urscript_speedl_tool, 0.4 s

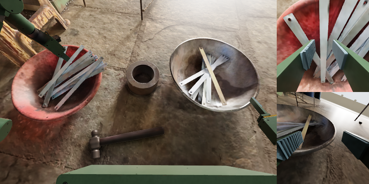R 469 415 167, -1 36 93, 96 -27 11, 86. L -360 455 404, 11 98 16, 84 0 -55, 36. Camera 579, 0 90 43, 100 0 0

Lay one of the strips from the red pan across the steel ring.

speedl(in_tool([0.000, 0.000, 0.000, 0.00, 0.00, 0.00]), a=5) # right
rq_move(1) # right
speedl(in_tool([-0.010, -0.002, 0.048, -0.01, -0.02, 0.02]), a=5) # left
rq_move(148) # left
